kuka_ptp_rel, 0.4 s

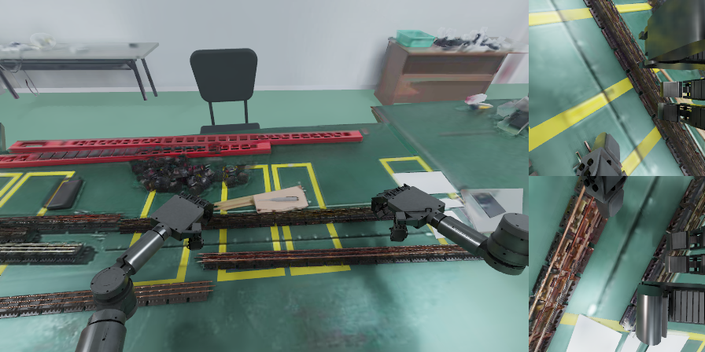R joints -80 49 -129 95 136 10 72, 552 -394 62, -1 0 -100, -99 11 1, 73, tips -59 -51 145, -79 -134 144, -55 -153 142, -6 -90 65. L joints -83 -108 -104 94 -69 -36 -77, 523 213 65, -5 0 -100, 100 6 -5, 70, tips -59 73 136, -71 150 129, -50 177 130, -11 105 32. Torso joints 16. Base. Camera 57 1 696, 75 0 -66, 0 -100 0

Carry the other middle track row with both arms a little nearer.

R: PTP_REL {A1 13.33, A2 11.79, A3 -8.82, A4 -14.63, A5 0.75, A6 0.72, A7 -1.75}
R: GRIP(78.6)
R: SET_thumb({thumb_x -0.3, thumb_y 1.4, thumb_z 0.7})
R: SET_index({index_x -1.5, index_y -2.6, index_z 0.8})
R: SET_middle({middle_x -1.5, middle_y -2.7, middle_z 0.6})
L: PTP_REL {A1 -9.08, A2 9.92, A3 -12.52, A4 -7.37, A5 -4.56, A6 -8.70, A7 -2.23}
L: GRIP(78.3)
L: SET_thumb({thumb_x 0.1, thumb_y -1.3, thumb_z 0.8})
L: SET_index({index_x -1.1, index_y 2.2, index_z 0.4})
L: SET_middle({middle_x -1.2, middle_y 2.3, middle_z 0.0})
